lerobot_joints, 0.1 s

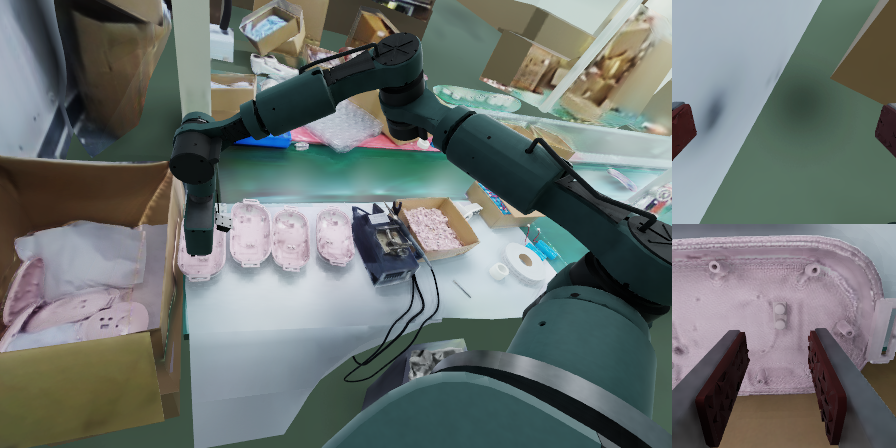R joints 16 79 145 66 100 -54 -3, 665 -244 61, 0 0 -100, -84 54 0, 27. L joints -84 -90 106 -104 20 45 -21, 511 397 -187, 55 -1 -84, -1 -100 0, 86. Base. Head -47 55. Camera 290 -38 641, 32 -62 -71, -68 -68 28
{"right_j1.pos": 15.9, "right_j2.pos": 79.1, "right_j3.pos": 144.8, "right_j4.pos": 66.0, "right_j5.pos": 99.6, "right_j6.pos": -53.7, "right_j7.pos": -2.8, "right_grip.pos": 31, "left_j1.pos": -83.7, "left_j2.pos": -90.4, "left_j3.pos": 106.0, "left_j4.pos": -104.2, "left_j5.pos": 19.9, "left_j6.pos": 44.6, "left_j7.pos": -21.1, "left_grip.pos": 100, "forward.pos": 0.0, "left.pos": 0.0, "turn_left.pos": 0.0, "pan.pos": -47.3, "tilt.pos": 55.2}

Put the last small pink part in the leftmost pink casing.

{"right_j1.pos": 17.7, "right_j2.pos": 79.2, "right_j3.pos": 143.8, "right_j4.pos": 66.4, "right_j5.pos": 100.9, "right_j6.pos": -53.9, "right_j7.pos": -2.8, "right_grip.pos": 79, "left_j1.pos": -83.7, "left_j2.pos": -90.4, "left_j3.pos": 106.0, "left_j4.pos": -104.2, "left_j5.pos": 19.9, "left_j6.pos": 44.6, "left_j7.pos": -21.1, "left_grip.pos": 100, "forward.pos": 0.0, "left.pos": 0.0, "turn_left.pos": 0.0, "pan.pos": -47.1, "tilt.pos": 55.2}
